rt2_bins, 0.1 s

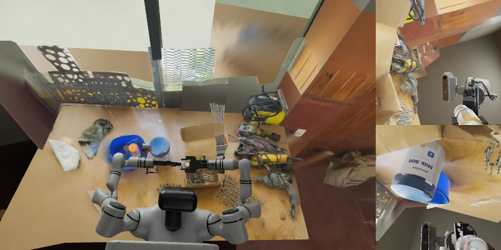R 317 -27 275, 8 94 -32, -97 0 -26, 47. L 318 4 266, 0 -100 -1, -25 -1 97, 34. Camera -140 -41 1419, 53 0 -85, 5 -100 2

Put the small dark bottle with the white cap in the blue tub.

0 128 128 128 128 128 128 47 128 128 128 127 128 128 255
